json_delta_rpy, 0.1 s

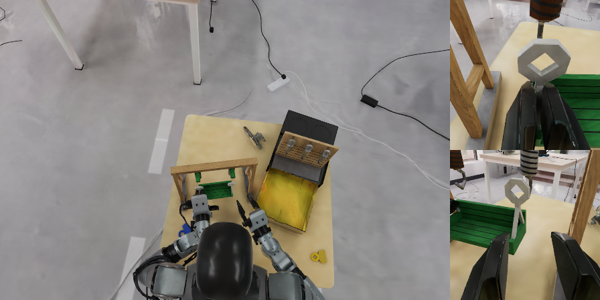R 262 -46 119, 86 51 -6, 52 -86 0, 34. L 294 109 101, 95 19 -26, 20 -98 2, 4. Camera 9 22 1073, 42 1 -91, 7 -100 2

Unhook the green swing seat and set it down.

{"right": {"grip": 0.42}, "left": {"position": {"x": 0.3, "y": -1.1, "z": -2.0}, "grip": 0.00}}
